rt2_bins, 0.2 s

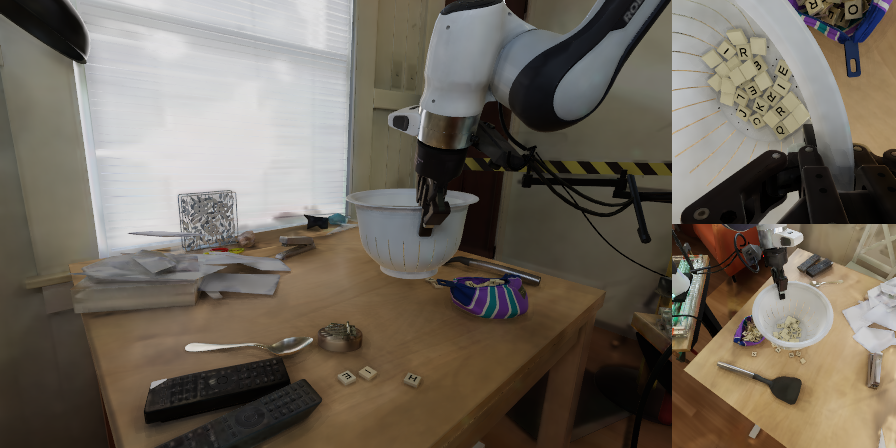R 508 -169 166, 11 -38 -92, -27 88 -39, 14. Camera 494 469 319, 26 -94 -24, -96 -28 2

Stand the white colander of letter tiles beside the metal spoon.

0 129 129 128 128 128 128 255
